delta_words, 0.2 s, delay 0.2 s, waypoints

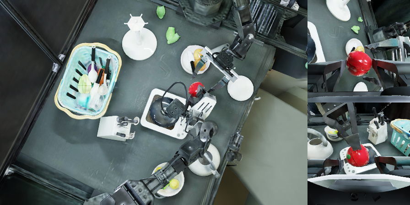R 150 1119 305, -64 43 -63, -73 -10 68, 63. L 130 1113 273, -5 53 85, 50 -72 48, 50. Camera 1280, -1 98 21, 100 1 0

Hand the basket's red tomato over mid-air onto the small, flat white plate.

R left 10 down 5 near 11 tipaway 0 open 1 L right 1 up 2 away 1 ccw 1 tipright 1 close 4
